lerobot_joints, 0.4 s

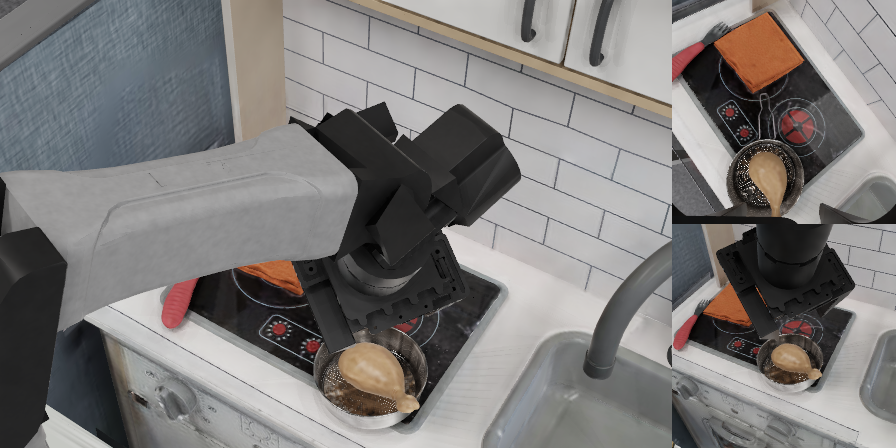R joints -20 88 68 -51 -27 -71, 322 -75 110, 44 33 -84, 78 -60 18, 63. Camera -136 -314 776, 58 36 -73, 53 -85 0
{"j1.pos": -20.4, "j2.pos": 87.7, "j3.pos": 68.2, "j4.pos": -51.2, "j5.pos": -27.5, "j6.pos": -71.2, "grip.pos": 85}

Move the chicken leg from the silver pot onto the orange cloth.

{"j1.pos": -17.6, "j2.pos": 94.4, "j3.pos": 68.5, "j4.pos": -50.1, "j5.pos": -26.7, "j6.pos": -70.7, "grip.pos": 86}
